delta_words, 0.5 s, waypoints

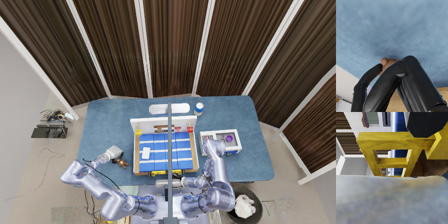R -6 1289 301, -71 0 71, 0 100 0, 51, tips -21 87 131, -33 128 146, -31 77 88, -46 80 76, -61 81 63. L -354 1370 409, 25 89 -39, 54 21 82, 30, tips 19 92 116, 42 119 139, 32 81 73, 48 82 65, 64 82 55. Camera 1389, 0 86 51, 100 0 0

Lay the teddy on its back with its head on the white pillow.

R right 0 close 50t500500500i500500500m500500500l500500500 L right 1 up 30 near 1 tipaway 0 close 30m500500500
